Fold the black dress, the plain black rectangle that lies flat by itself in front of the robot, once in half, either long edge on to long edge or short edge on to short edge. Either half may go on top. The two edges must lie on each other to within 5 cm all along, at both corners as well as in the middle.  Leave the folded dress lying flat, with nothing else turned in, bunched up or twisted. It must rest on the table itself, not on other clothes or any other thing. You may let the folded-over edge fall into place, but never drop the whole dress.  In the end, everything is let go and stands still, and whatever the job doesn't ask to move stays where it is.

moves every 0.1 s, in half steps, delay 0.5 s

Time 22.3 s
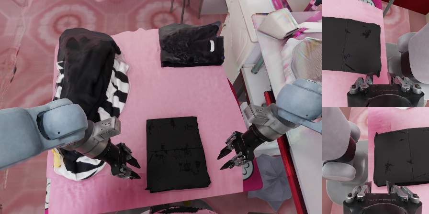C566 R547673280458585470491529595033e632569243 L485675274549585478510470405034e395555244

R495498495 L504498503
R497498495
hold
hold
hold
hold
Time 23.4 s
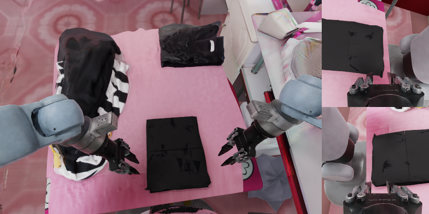C566 R547672280457585471490528595033e632569242 L485674276549584479510471405034e395555242

hold
hold
hold
hold
hold
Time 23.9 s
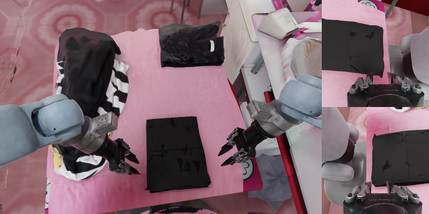C566 R547672280457585471490528595033e632569242 L485674276549584479510471405034e395555242

done
